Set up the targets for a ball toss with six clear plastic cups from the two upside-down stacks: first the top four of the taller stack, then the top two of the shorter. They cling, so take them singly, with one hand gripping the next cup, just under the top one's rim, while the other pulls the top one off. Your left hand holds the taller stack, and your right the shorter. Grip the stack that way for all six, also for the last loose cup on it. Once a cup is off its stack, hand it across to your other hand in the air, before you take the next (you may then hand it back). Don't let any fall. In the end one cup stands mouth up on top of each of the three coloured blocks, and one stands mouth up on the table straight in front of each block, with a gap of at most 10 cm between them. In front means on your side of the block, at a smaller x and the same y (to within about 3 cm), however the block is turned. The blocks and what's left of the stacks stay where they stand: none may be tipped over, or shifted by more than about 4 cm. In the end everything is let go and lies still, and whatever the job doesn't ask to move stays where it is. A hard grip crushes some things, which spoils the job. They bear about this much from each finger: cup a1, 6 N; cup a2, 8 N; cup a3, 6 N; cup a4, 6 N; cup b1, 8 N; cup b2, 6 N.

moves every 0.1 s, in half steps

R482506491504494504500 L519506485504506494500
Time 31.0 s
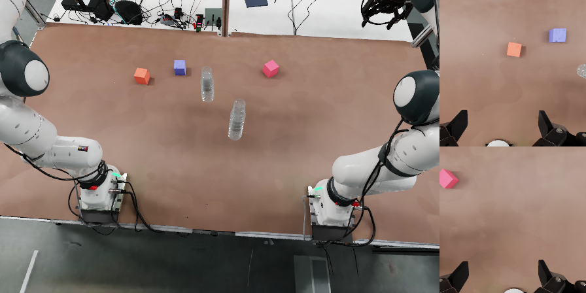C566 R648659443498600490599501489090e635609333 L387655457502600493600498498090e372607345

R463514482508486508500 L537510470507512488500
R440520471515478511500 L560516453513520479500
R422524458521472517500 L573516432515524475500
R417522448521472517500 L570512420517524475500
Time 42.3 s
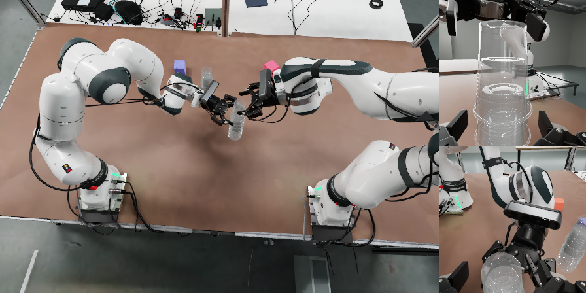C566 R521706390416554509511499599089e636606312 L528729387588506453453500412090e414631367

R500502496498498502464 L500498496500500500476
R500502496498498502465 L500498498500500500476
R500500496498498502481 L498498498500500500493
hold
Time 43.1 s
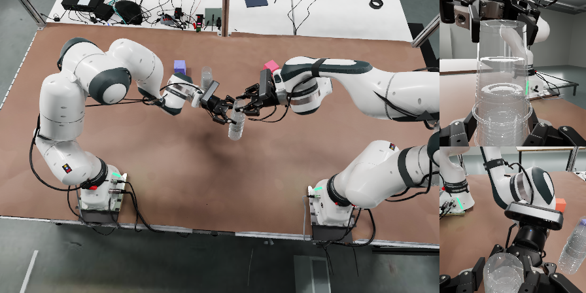C566 R520706390415553508510500600053e636606312 L528729387588506453453500412066e414631366

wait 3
L498496498
L498494498
L498490498
L498490498502500498500
L498492498
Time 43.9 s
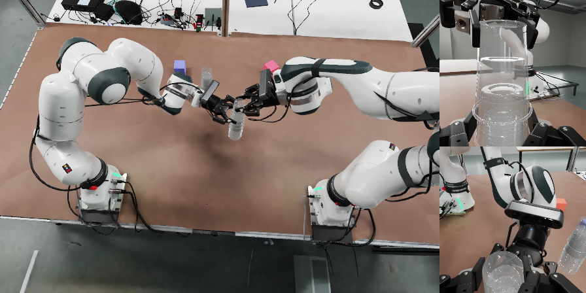C566 R520706390415553508510500600053e636606312 L528728387588506453453500412066e414631366

L498494498
L498494498
L498496500
L500496500
L500496500
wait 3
R502506500
R502508500500500498500
R502512500
R500516500500500496500
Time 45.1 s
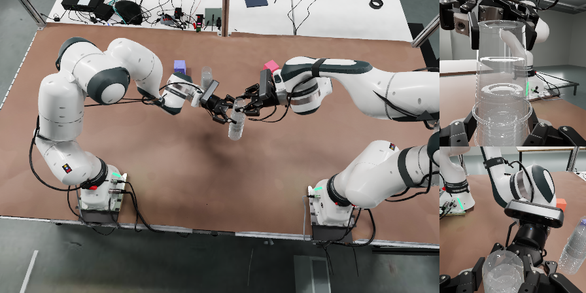C566 R520706390415553508510500600053e636606312 L528728387588506453453501412066e414630366

R500520500
R500524502498500494500
R500522502
R498522502
R498520502
R498520502
R498520502
R498520502
R498518502
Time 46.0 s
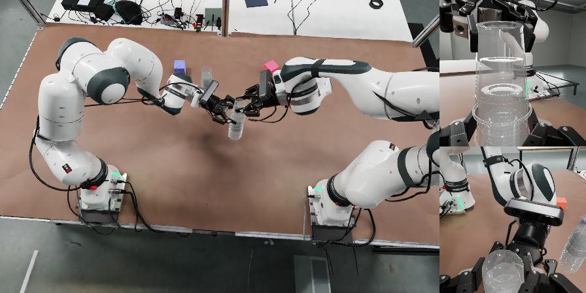C566 R520707390416553508509501600053e636606313 L527728387588506453453501412066e414630366

R498516502
R498514502 L502494502
R498512502 L502494500
R500510502 L504494500
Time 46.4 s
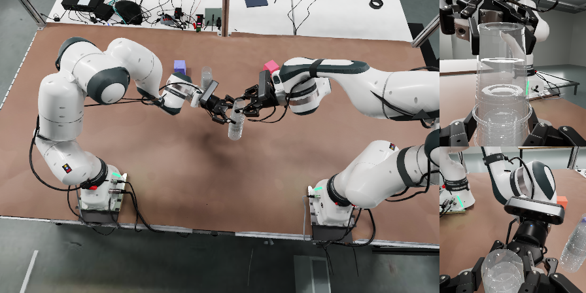C566 R520708390416554507509501600053e635606313 L527728387588506453453501412066e413630366

R502508502 L504494498
R502508502 L504494498
R502508502 L504494498
R502506502 L504494498
R502506504 L504494498
R502506504 L504494498
R502506504 L504494498
R502506504 L504494498
R502506504 L502494498
R504502504500502498500 L502496498
R504498502 L502496498
R504498502 L502500498
R504498502 L502504498
R504498502 L502508498498500500500
R504498502 L502512498
R506498504 L502512500
R506498504 L502512500
R506498504 L502512500
R506498504 L502512500
R506498504 L502512500
R506498504 L502512500
R506498504 L502512500
R506498504 L500512500
R506498504 L500512500
